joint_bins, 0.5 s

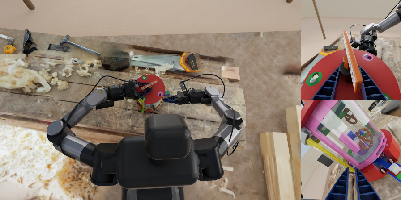R joints -43 -52 62 -58 13 -73 10, 359 -88 79, -1 99 -13, 71 -9 -70, 12. L joints -40 67 -44 -109 -39 -30 -11, 395 19 217, 24 -94 -24, -97 -25 -1, 37. Camera -14 33 1271, 30 -2 -95, -5 -100 1

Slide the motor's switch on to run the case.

122 120 128 120 140 137 117 35 128 128 128 128 128 128 128 67
